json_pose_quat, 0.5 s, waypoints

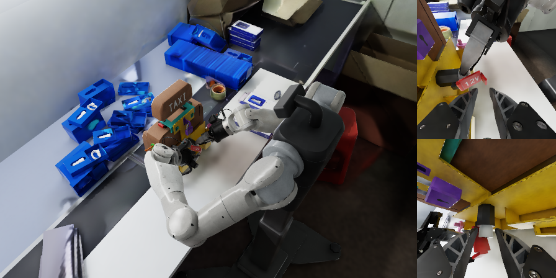R 415 -5 119, 63 55 -56, -3 -70 -72, 34. L 395 48 114, -12 -75 -64, -99 17 -2, 22. Camera -124 705 1227, 36 -53 -77, -83 -56 0
{"right": {"position": [0.415, -0.005, 0.119], "rotation": [0.362, -0.871, 0.142, -0.300], "gripper": 0.034}, "left": {"position": [0.395, 0.048, 0.114], "rotation": [0.318, 0.582, -0.696, 0.277], "gripper": 0.022}}

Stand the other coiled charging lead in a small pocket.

{"right": {"position": [0.372, -0.071, 0.153], "rotation": [0.388, -0.846, 0.210, -0.301], "gripper": 0.035}, "left": {"position": [0.395, 0.056, 0.122], "rotation": [0.318, 0.582, -0.695, 0.277]}}
